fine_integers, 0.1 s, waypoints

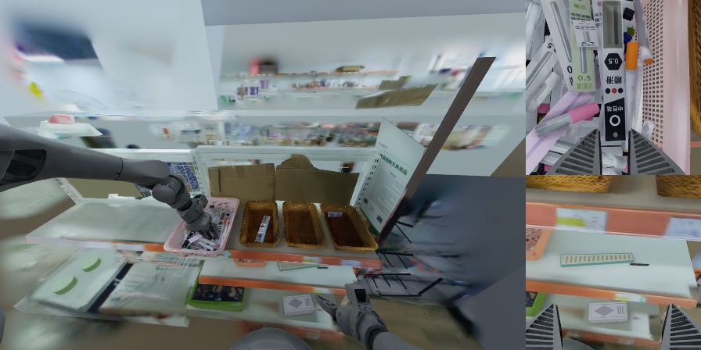R 300 -245 -35, 64 0 -77, 1 -100 0, 119. L 511 254 62, 13 -23 -96, -7 -97 22, 31. Base. Camera 54 24 676, 85 -1 -52, -2 -100 -1
29952,-24523,-3502,29543,125,10671,11856,51142,25413,6196,29066,-744,2082,3086,0,0,0

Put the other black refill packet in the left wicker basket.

29931,-24532,-3520,29502,114,10639,11856,51248,25298,5856,29130,-880,2172,3200,0,2,-6
